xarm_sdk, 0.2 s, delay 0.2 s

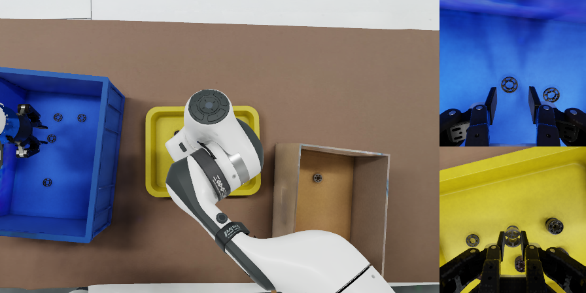R 496 15 63, -19 4 -98, 21 98 0, 25. L 554 471 49, -1 2 -100, 100 2 -1, 40. Camera 457 2 862, 8 -4 -100, 0 -100 4
right.set_servo_cartesian([496.3, 15.0, 63.1, -179.8, -11.2, 167.9])
right.set_gripper_position(246)
left.set_servo_cartesian([553.9, 471.0, 49.4, -179.6, -1.4, 91.0])
left.set_gripper_position(390)

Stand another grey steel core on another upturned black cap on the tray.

right.set_servo_cartesian([498.3, 13.8, 64.0, -179.9, -11.2, 167.8])
right.set_gripper_position(2)
left.set_servo_cartesian([548.7, 469.6, 47.3, -179.5, 0.2, 91.6])
left.set_gripper_position(389)
